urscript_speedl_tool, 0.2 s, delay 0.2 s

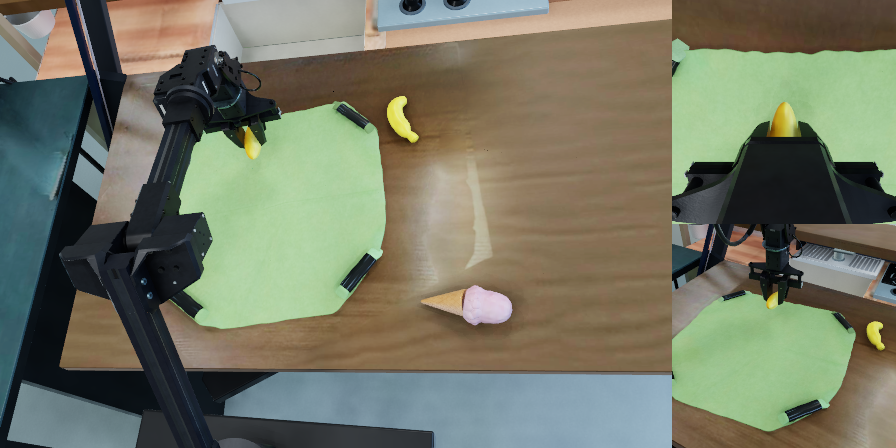R -259 664 458, 1 100 0, 100 -1 8, 21. Camera 715, -19 89 42, 98 21 0

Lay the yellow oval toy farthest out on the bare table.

speedl(in_tool([-0.017, 0.042, 0.005, 0.02, -0.06, -0.24]), a=5)
rq_move(255)
